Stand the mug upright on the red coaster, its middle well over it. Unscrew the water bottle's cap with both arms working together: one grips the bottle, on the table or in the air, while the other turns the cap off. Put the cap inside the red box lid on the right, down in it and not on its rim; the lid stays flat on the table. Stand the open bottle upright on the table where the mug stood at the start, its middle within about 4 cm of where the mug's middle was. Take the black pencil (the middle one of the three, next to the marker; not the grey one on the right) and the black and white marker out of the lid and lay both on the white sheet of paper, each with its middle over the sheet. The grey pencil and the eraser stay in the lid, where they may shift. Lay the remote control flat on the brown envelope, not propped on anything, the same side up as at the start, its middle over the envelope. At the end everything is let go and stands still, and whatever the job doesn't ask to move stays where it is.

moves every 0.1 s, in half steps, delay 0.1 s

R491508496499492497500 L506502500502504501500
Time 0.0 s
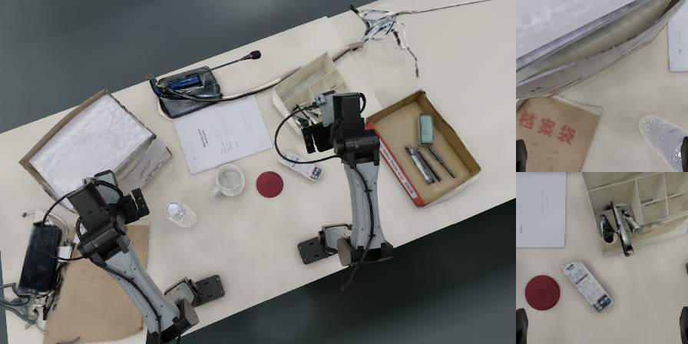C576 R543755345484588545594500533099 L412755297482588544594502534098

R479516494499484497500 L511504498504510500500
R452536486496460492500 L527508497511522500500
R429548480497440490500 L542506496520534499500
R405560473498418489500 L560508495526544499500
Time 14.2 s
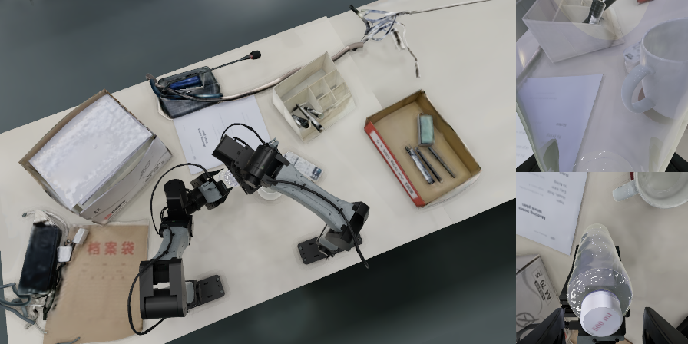C576 R488767317479596516557526422051 L477804324573534560553528420058

R493484491499500508500
R498486495500500506500
R501490496
R503494497
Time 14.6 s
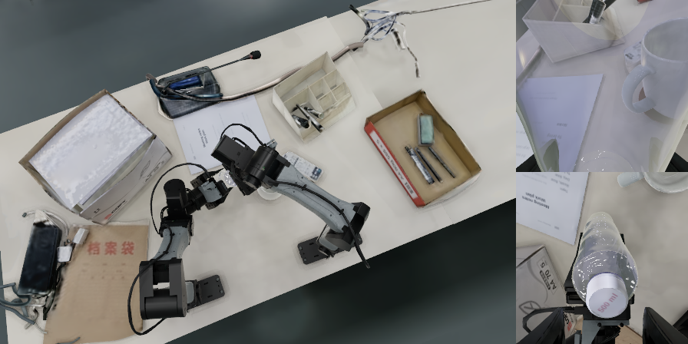C576 R487766316475596515555527421051 L477804324573534560553528420058

R504496500
hold
hold
hold
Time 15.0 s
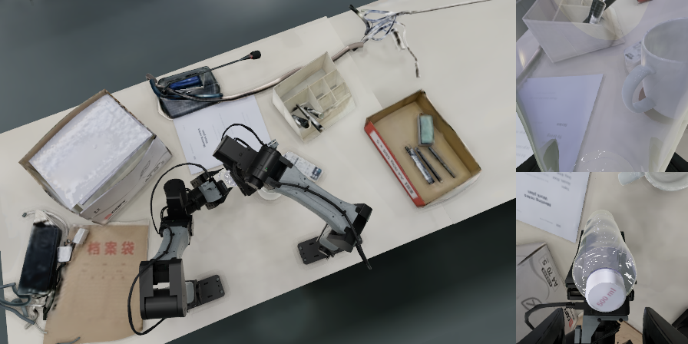C576 R487765316474595516555528421051 L477804324573534560553528420058

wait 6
R497514501
R494524500
R493538502
R493546502
R496536499
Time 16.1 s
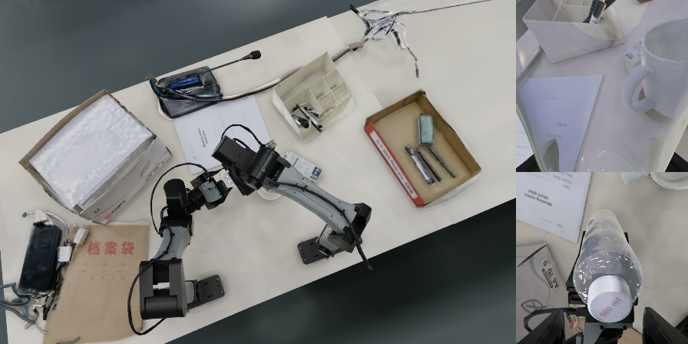C576 R485768317473595516555529422051 L477804324573534560553528420058

R500522496
R501510496
R501506496
R501506496
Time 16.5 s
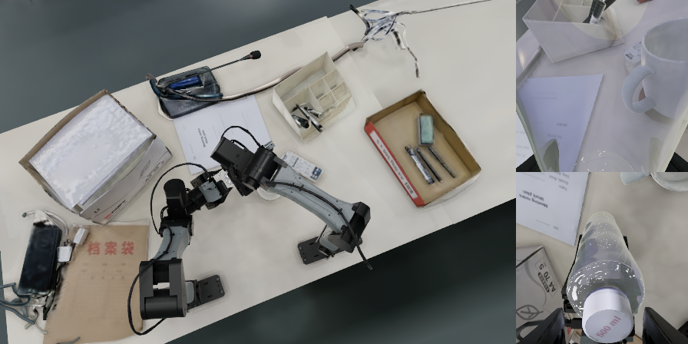C576 R485771317474595516555528422051 L477804324573534560553528420058

R501506498
R501506498
R502504501
R502502501501500498460
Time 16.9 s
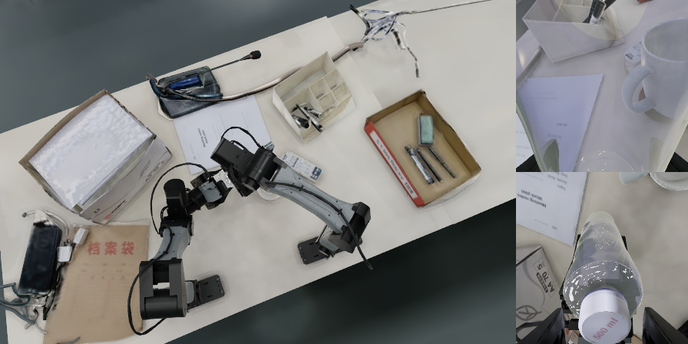C576 R485772316474595515555528422051 L477804324573534560553528420058

R502500501503500499460
R502500501501500498472
R501500503500500500473
R501500503500500500473
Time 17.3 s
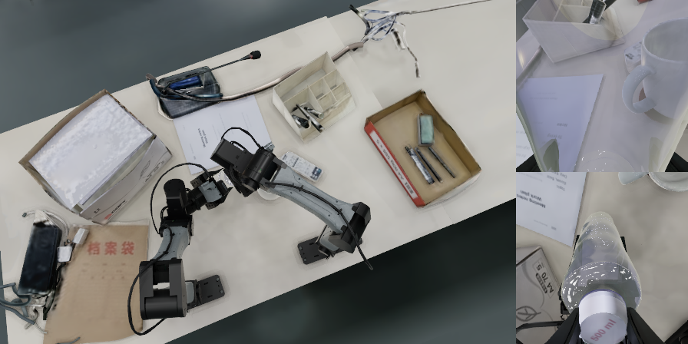C576 R485772316474595516555528422029 L477804324573534560553528420058

R501500503500500500473
R501500503506484496490
R501500503511468493490
R501500503522428487490
R502500501531394480490
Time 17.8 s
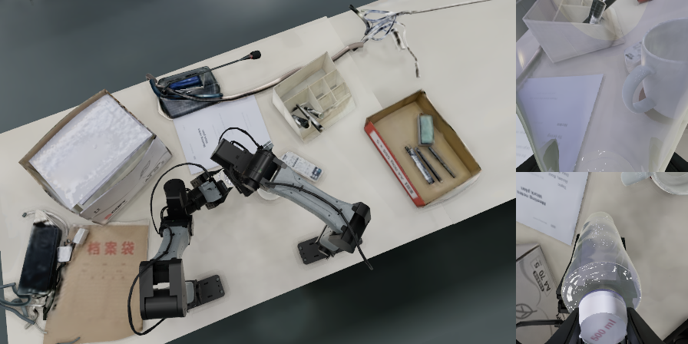C576 R485772316474595516562529427029 L477804324573534560553528420058

R502498501539366476490
R500498500544352474490
R500498500545344472490
R500496500547342473490
